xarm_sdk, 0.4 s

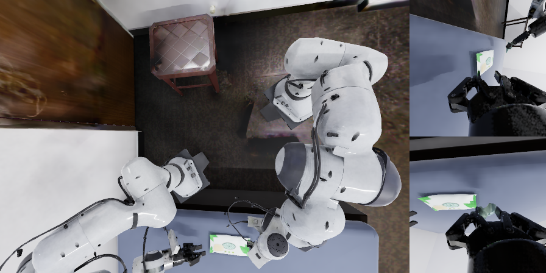R -550 219 95, -46 37 -81, -62 -78 0, 53. L -431 498 82, -53 -66 -54, -33 -42 84, 46. Camera 3 3 945, 7 14 -99, -57 -80 -16
right.set_servo_cartesian([-550.5, 219.4, 95.3, -179.8, 35.7, -38.4])
right.set_gripper_position(512)
left.set_servo_cartesian([-430.7, 497.6, 82.0, 122.4, 0.0, -38.7])
left.set_gripper_position(449)

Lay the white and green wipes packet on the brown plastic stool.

right.set_servo_cartesian([-591.8, 235.7, 72.0, -179.8, 37.6, -37.9])
right.set_gripper_position(130)
left.set_servo_cartesian([-438.2, 487.3, 66.9, 121.8, -0.1, -37.1])
left.set_gripper_position(444)
